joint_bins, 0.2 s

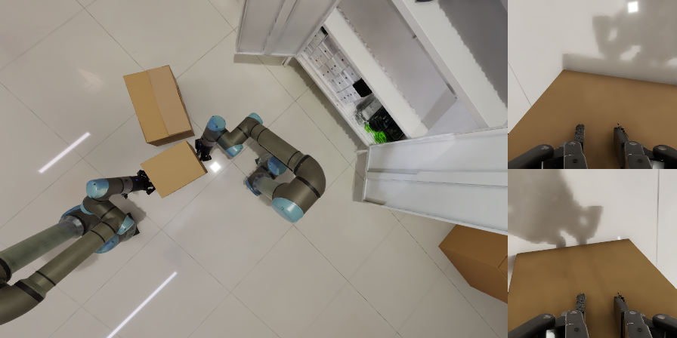R joints 111 -99 134 -119 -58 -73, 207 -97 138, -29 46 -84, -96 -12 26, 30. L joints 23 -107 150 -161 -111 7, 173 155 137, -16 -52 -84, 96 12 -26, 31. Camera 117 -159 1308, -8 -17 -98, -38 -91 18

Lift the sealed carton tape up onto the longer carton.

129 126 126 132 128 129 88 128 125 125 134 128 128 88
